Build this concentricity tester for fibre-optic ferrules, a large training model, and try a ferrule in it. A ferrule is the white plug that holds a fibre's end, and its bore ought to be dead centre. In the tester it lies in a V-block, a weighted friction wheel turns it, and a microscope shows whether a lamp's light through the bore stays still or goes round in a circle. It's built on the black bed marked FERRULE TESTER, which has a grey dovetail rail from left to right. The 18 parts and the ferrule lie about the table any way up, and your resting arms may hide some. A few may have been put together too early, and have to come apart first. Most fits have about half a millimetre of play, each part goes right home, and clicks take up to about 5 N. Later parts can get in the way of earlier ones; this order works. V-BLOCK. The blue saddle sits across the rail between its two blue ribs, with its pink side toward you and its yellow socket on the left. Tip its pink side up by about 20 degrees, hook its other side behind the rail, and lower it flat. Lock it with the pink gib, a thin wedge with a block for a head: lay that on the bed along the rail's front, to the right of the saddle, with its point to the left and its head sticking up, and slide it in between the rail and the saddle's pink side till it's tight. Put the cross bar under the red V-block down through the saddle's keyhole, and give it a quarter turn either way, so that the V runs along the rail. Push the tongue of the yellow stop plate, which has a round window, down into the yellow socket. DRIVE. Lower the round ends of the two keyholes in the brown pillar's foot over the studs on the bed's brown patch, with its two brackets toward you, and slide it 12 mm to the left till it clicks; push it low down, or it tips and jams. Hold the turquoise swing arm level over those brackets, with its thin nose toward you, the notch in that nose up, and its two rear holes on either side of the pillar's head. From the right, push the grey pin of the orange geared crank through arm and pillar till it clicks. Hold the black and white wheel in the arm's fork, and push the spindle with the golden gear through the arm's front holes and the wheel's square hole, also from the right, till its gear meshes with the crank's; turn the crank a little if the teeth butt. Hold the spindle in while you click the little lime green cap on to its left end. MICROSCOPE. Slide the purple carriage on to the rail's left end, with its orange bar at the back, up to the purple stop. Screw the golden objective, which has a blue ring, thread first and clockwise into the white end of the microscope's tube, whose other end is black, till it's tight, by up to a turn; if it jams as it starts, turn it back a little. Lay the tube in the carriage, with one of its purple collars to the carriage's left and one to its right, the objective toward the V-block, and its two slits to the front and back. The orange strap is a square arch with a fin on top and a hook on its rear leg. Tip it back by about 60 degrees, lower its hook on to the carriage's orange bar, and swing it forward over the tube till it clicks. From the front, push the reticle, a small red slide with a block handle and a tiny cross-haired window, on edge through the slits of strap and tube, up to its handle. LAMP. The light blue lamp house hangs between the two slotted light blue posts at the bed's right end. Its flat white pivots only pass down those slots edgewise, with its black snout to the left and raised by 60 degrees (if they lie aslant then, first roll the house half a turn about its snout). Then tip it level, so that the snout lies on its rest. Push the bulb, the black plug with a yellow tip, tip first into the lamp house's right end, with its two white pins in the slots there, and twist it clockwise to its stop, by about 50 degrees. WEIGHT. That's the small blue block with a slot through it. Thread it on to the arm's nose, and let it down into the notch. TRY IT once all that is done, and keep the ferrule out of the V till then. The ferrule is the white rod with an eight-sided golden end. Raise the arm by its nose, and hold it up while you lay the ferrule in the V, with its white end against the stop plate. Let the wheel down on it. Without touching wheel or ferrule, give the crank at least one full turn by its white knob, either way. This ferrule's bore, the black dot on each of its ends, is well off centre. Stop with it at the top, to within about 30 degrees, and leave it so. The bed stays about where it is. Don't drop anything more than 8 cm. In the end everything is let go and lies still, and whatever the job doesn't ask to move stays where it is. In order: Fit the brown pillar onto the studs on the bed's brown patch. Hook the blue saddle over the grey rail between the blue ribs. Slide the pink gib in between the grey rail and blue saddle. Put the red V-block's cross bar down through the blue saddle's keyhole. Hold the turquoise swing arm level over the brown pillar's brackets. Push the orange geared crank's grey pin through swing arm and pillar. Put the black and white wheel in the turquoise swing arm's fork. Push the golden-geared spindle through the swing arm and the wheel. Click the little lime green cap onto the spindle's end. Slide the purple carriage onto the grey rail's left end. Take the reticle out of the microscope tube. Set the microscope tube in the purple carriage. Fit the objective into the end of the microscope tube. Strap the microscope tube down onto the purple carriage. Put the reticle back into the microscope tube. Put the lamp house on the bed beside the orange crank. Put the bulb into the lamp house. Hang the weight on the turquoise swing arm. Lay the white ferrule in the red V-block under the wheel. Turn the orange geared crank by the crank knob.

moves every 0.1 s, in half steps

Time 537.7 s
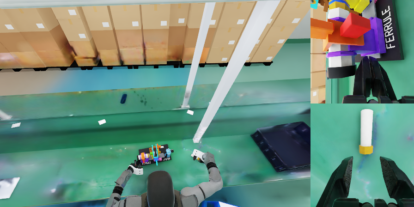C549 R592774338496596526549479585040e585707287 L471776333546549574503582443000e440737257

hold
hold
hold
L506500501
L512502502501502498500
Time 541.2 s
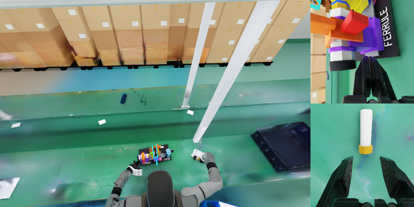C549 R591775338495596526549479585040e585707287 L470775332548549573503582443000e439736256

R498516504502500505500
R499522506
R502524505
R503522504
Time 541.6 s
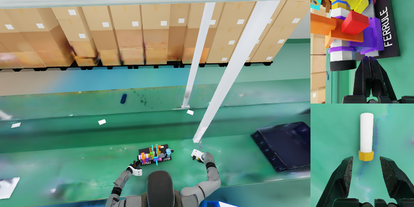C549 R590778339492596527549480585040e583710288 L470775332548549573503582443000e439736256

R506514501
R507512499
R505514498
R503516499
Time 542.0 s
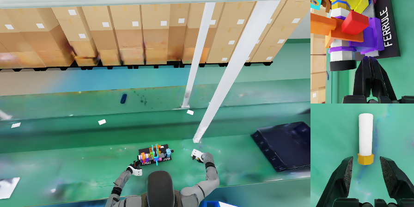C549 R590780340492596528550480584040e582712289 L470775332548549573503582443000e439736256

R504516497
R505516498
R505514498
R506510497497500496460
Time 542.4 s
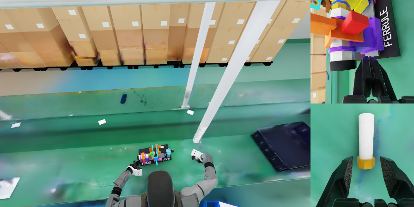C549 R590782341492596528550480584034e581714290 L470775332548549573503582443000e439736256

R505504496499500497460
R505502496499500497474
R503502495498500499475
R507502495498500499475
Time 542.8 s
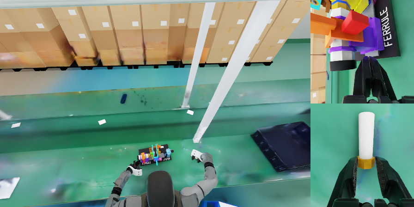C549 R590782341492596528550480584026e581714290 L470775332548549573503582443000e439736256

R506502497498500499475
R504502497
hold
hold
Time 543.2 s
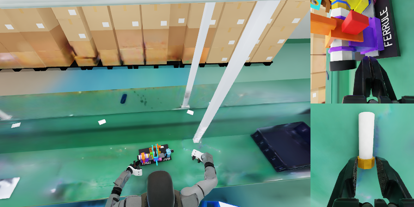C549 R591782341493596528550480584026e581714290 L470775332548549573503582443000e439736256

hold
R500486500 L499500486
R502470501 L500500470497502501500
R491448509503496499490 L504494463502506501500
R481434519507492499490 L506486467507508499500
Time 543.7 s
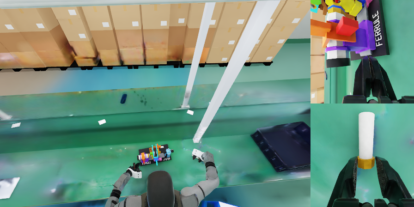C549 R591777341494596527548479585026e582711290 L469776327549549572502582443000e438735253

R457438529511482497490 L508484468510512499536
R440446536514472491490 L510484469511514501536
R447460531512474491490 L508488477509512500526
R454470523515472485490 L513484468510514499507
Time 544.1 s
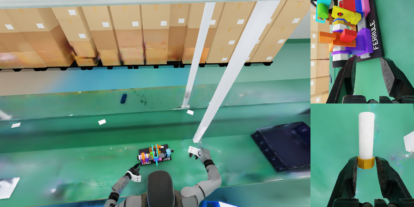C549 R582769345493595531535473590026e583705289 L471773322554545572500585447036e437732249

R455478517517470482490 L517480457514518496500
R450484509521464477490 L519470451523524492500
R448492504522462476490 L520462459532526488500
R448498495523462478490 L527464471534528491500
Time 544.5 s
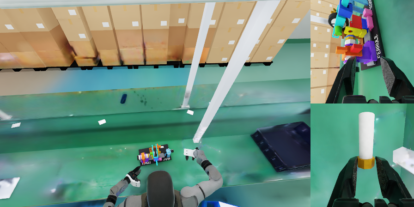C549 R574768346498592540512461591026e584704288 L474767315564531570499592461036e436730247

R445506489524462481490 L533472481531530494500
R437506482526460485490 L551474485525536500500
R427506479529460488490 L564480478521540502500
R419500477531462496490 L577484483520538506500
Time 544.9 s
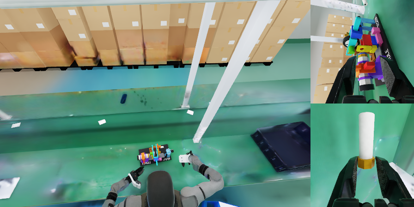C549 R564771341496586551487449585026e585704286 L482761314578519560493597478036e436731250

R417496478533464502490 L584482495523536508500
R435492486525474504490 L562492499515524506500
R433488489528476508490 L548498503511518508500
R423486488532476513490 L542498511511512508500
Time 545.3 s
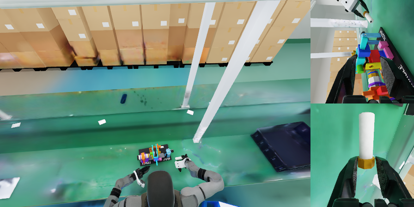C549 R554771338486577562476437574026e585707285 L492758315585516550488599491036e438734255

R434488487526480512490 L536496513511510506500
R432478491528484515490 L527500510507506504500
R428472491534484521490 L522502510506504506500
R414468488540484526490 L523500512507502504500
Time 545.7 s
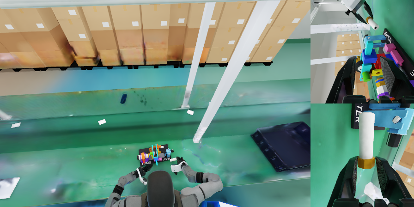C549 R542769335473564572476423560026e585712285 L497757318586515548485599497036e439736258

R417462489542488527490 L522498510507502504500
R425460491542492527490 L526502512
R436462493540496526490 L528506511
R457470495529498518490 L523508508
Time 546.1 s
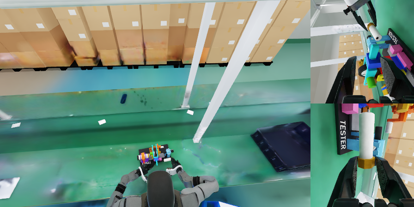C549 R530765334462543582486410541026e582720285 L501756320587513548484599501036e441738260

R465472497525498516490 L510510503
R470476497522498514490 L504508500
R472482494516498513490 L504506500
R479484498513500509490 L505506498
